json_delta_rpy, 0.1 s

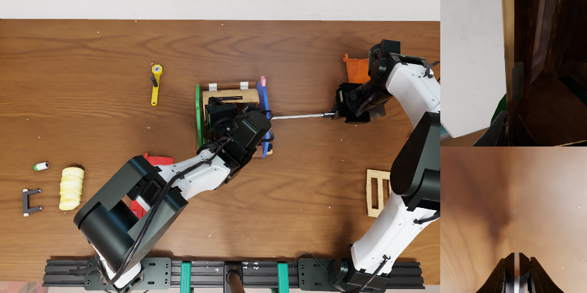R 411 -278 46, 9 24 -97, -99 -7 -11, 16. L 410 56 115, 89 33 -32, -34 -2 -94, 3. Camera 63 34 786, 32 0 -95, 1 -100 0

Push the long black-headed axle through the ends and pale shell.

{"right": {"position": {"x": -0.1, "y": 4.2, "z": 1.7}, "rotation": {"roll": -0.4, "pitch": -0.5, "yaw": 0.1}, "grip": 0.00}, "left": {"grip": 0.00}}
